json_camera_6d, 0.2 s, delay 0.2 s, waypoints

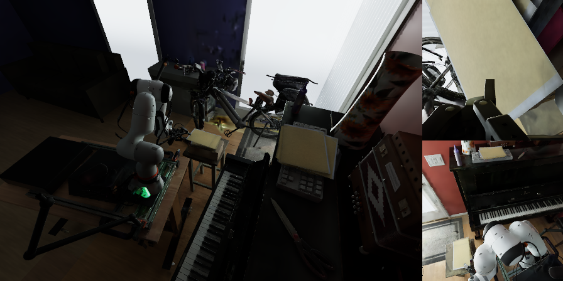R -192 -34 1570, 81 21 54, -51 72 48, 53. Camera 1102, 0 -71 -70
{"arm": {"position": [-0.192, -0.034, 1.570], "rotation": [0.283, 0.664, -0.692, -0.506, 0.716, 0.480], "gripper": 0.053}}

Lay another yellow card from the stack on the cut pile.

{"arm": {"position": [-0.191, -0.031, 1.576], "rotation": [0.285, 0.670, -0.686, -0.519, 0.709, 0.477], "gripper": 0.054}}
